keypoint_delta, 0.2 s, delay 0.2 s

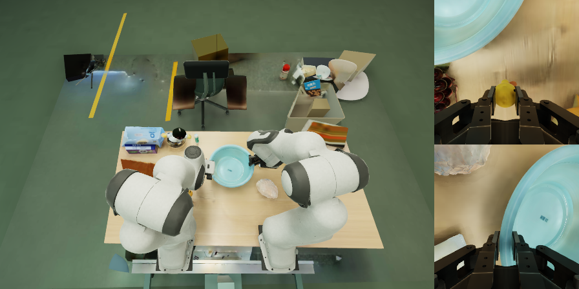R 192 1157 484, -38 93 -3, -92 -38 -6, 16. L -101 1164 400, 0 100 -1, -9 -1 -100, 23. Camera 1237, 0 89 46, 100 0 0

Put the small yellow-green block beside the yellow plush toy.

R500500500485494499515506501 L502531504504501524500501478
